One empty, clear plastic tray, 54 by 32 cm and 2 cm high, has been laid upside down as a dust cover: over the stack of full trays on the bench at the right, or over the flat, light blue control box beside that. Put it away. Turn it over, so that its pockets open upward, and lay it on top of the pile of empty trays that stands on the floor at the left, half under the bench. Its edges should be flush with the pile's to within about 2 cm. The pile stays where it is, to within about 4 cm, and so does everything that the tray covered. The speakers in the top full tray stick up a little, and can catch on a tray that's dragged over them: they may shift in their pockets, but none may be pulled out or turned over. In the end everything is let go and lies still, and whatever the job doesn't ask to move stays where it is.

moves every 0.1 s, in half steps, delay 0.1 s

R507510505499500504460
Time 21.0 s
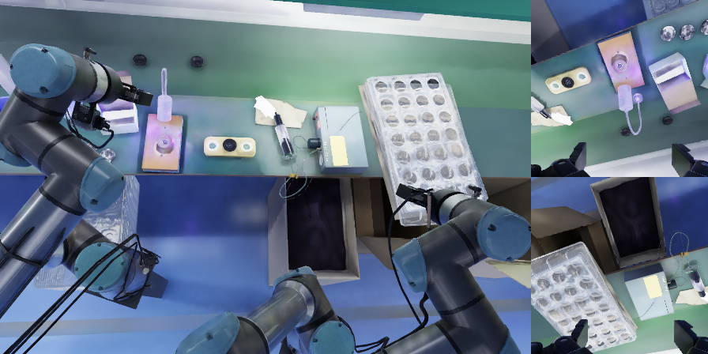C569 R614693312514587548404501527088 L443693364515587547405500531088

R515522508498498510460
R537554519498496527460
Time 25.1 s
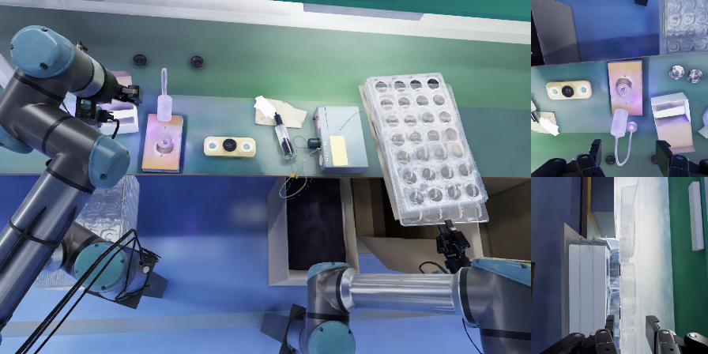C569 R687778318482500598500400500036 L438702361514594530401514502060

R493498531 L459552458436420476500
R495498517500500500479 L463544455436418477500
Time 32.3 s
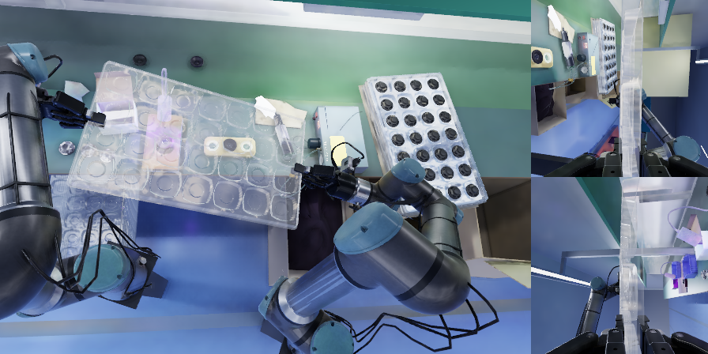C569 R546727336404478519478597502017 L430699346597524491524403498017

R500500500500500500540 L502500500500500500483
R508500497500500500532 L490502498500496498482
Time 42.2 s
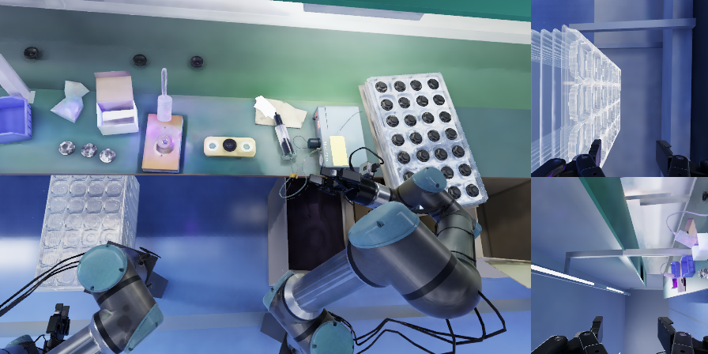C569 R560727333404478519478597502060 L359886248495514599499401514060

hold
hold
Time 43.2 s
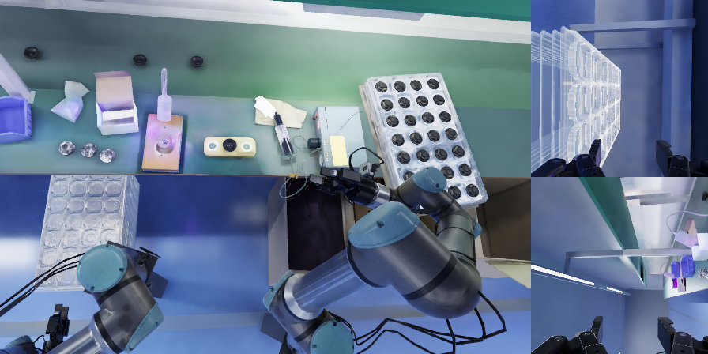C569 R560727333404478519478597502060 L359885248494514599499401514060

hold
hold
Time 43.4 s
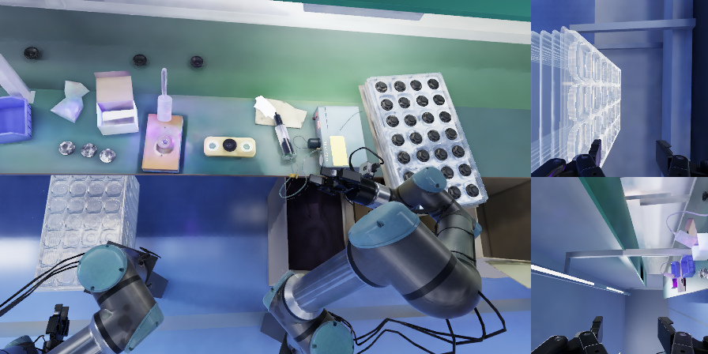C569 R560727333404478519478597502060 L359885248494514599499401514060

hold
hold
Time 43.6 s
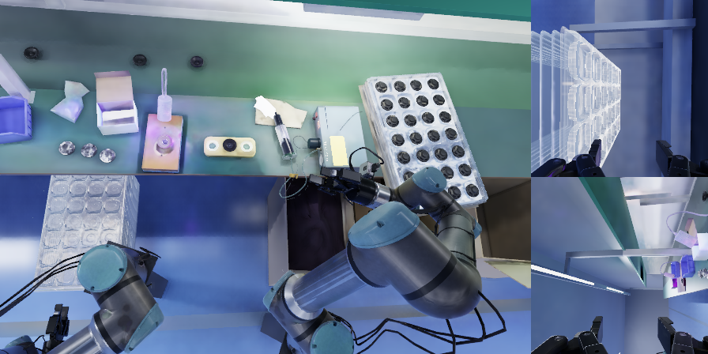C569 R560727333404478519478597502060 L359885248494514599499401514060

hold
hold
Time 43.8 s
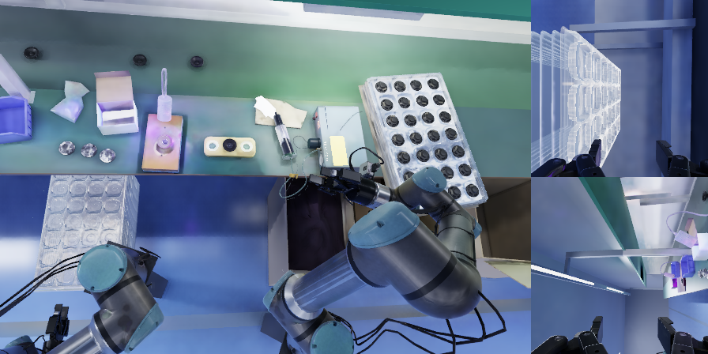C569 R560727333404478519478597502060 L359885248494514599499401514060

done
